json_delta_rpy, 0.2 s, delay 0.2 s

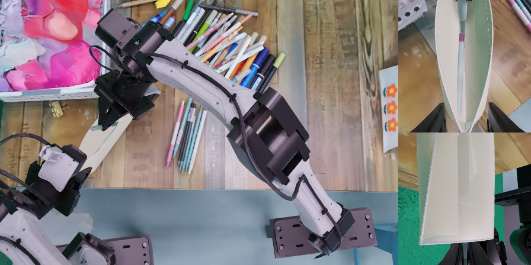R 257 178 118, -46 61 -65, -77 -63 -5, 7. L 184 242 86, 53 -48 -70, -66 -75 1, 34. Camera 38 24 1044, 19 -2 -98, -12 -99 0

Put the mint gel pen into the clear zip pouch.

{"right": {"grip": 0.22}, "left": {"grip": 0.24}}
